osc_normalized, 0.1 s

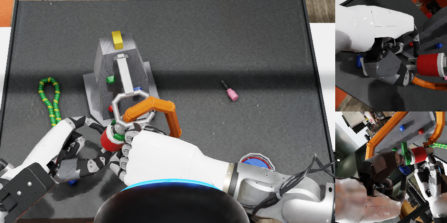R 242 48 200, 58 43 -69, -19 90 40, 14, tips 5 87 180, -5 118 177, -14 82 116, -32 84 115, -51 89 116. L 278 90 128, 18 -92 -33, -98 -21 3, 29, tips -3 -80 182, -12 -125 180, -21 -81 116, -38 -83 114, -56 -87 113. Camera 2 17 861, 42 -3 -91, -1 -100 3

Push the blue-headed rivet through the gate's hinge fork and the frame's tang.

[0.007, 0.004, 0.000, -0.016, -0.005, -0.005, 1.00, 0.000, 0.000, 0.000, 0.000, 0.000, 0.000, 0.000, 0.000, 0.000, 0.000, 0.000, 0.000, 0.000, 0.000, 0.000, 0.000, 0.000, 0.000, 0.000, 0.000, 0.000, 1.00, 0.000, 0.000, 0.000, 0.000, 0.000, 0.000, 0.000, 0.000, 0.000, 0.000, 0.000, 0.000, 0.000, 0.000, 0.000]
